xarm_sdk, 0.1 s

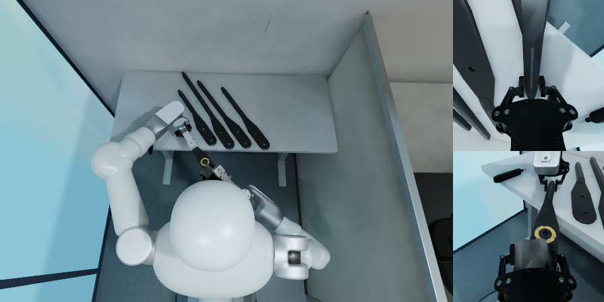R 362 68 22, 58 71 -39, 77 -63 0, 58. L 563 201 17, 13 -4 -99, -57 81 -11, 24. Camera -4 -19 1202, 38 0 -93, 5 -100 2
right.set_servo_cartesian([362.2, 68.1, 22.1, 179.4, -66.9, 51.2])
right.set_gripper_position(700)
left.set_servo_cartesian([563.2, 201.5, 16.5, -173.8, 4.9, -144.3])
left.set_gripper_position(296)

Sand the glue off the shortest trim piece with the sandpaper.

right.set_servo_cartesian([337.3, 60.1, 18.2, 180.3, -66.3, 50.7])
right.set_gripper_position(482)
left.set_servo_cartesian([563.2, 201.7, 16.7, -173.8, 4.9, -144.3])
left.set_gripper_position(134)
